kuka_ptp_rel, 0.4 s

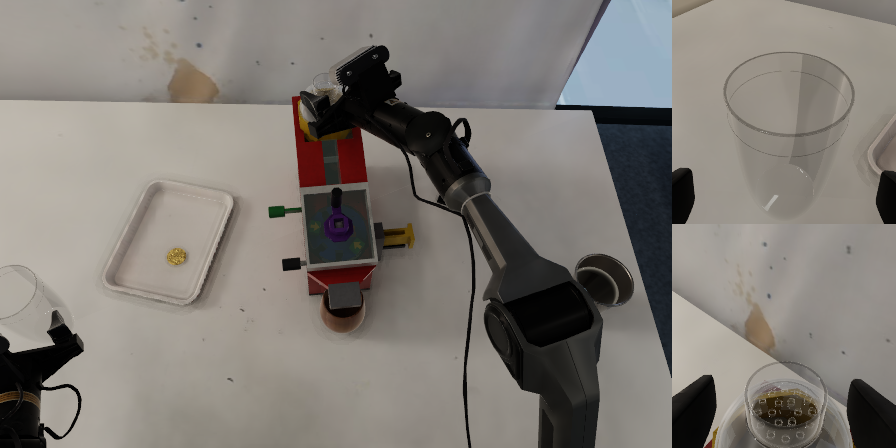R joints 16 124 -113 62 24 -67, 573 -1 277, 71 63 -30, 67 -75 0, 69. L joints 39 48 -5 46 -16 -42, 214 424 141, 78 43 -46, 49 -87 0, 99. Camera -5 -18 854, 50 0 -86, 2 -100 1

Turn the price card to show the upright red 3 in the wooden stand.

R: PTP_REL {A1 -0.09, A2 -0.62, A3 0.58, A4 0.27, A5 0.03, A6 -0.27}
R: GRIP(69.6)
L: GRIP(99.4)
